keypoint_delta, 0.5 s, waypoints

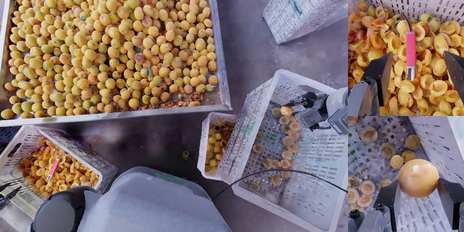R 405 566 127, -8 99 14, -63 -15 76, 37. L -687 743 -169, 16 84 52, 96 0 -28, 50. Camera 1146, 0 98 18, 100 0 0

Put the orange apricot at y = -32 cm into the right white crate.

R543599491475498487513502498 L500500500504500499496500501
